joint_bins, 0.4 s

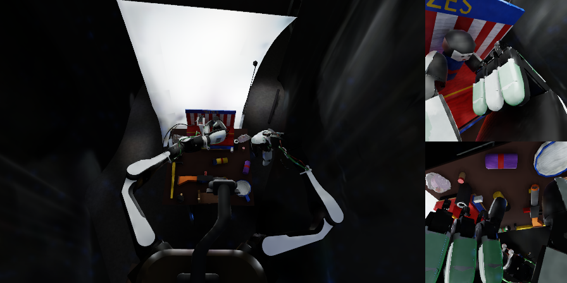R joints 19 -44 66 4 -62 -77, 403 -259 180, -53 45 -72, -83 -42 36, 52, tips 45 109 70, 47 33 76, 21 76 6, 35 74 -11, 48 72 -25. L joints 20 -94 100 71 -30 91, 633 -42 160, 85 -2 -52, -3 -100 -1, 25, tips 32 -95 72, 31 -44 75, 20 -73 13, 36 -71 1, 49 -73 -16. Camera -101 -20 1123, 54 0 -84, 0 -100 1

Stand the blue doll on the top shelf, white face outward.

128 128 128 128 128 128 136 128 128 128 128 128 128 128 128 128 128 128 128 128 128 128 134 126 130 114 126 143 0 128 128 128 128 128 128 128 128 128 128 128 128 128 128 128
